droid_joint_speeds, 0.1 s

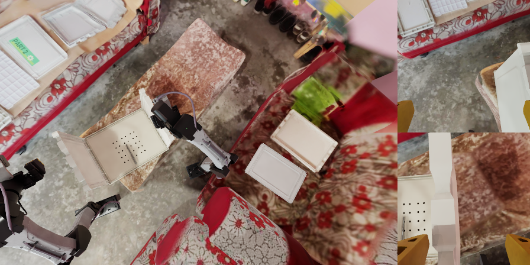R joints 32 87 106 -79 12 21, 305 -158 317, 52 9 -85, 14 -99 -2, 65. L joints 22 75 112 -88 9 10, 253 381 393, 65 9 -75, 14 -99 0, 94. Camera 78 -73 1180, 11 -23 -97, -36 -91 18

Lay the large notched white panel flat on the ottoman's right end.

[-1.03, -0.39, -0.53, 0.10, -0.21, -0.30, 0.30, 0.00, 0.00, 0.00, 0.00, 0.00, 0.00, 0.00]
